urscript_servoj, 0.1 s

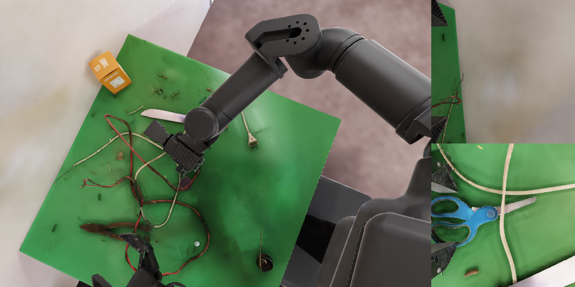R joints -69 -30 98 -88 -153 12 -68, 405 -71 19, -1 0 -100, -22 -98 0, 66. L joints 19 12 4 -137 14 38 -1, 485 233 218, 96 -12 -25, -12 -99 2, 108. Camera 305 -26 918, 6 -13 -99, -91 -42 0
servoj([-1.2077, -0.5195, 1.7146, -1.5362, -2.6772, 0.2066, -1.1877]) # right
rq_move(98) # right
servoj([0.3378, 0.2038, 0.0665, -2.3914, 0.2384, 0.6676, -0.0166]) # left
rq_move(0) # left

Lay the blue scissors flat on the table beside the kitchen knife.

servoj([-1.2060, -0.5021, 1.7133, -1.4932, -2.6822, 0.2097, -1.1756]) # right
rq_move(149) # right
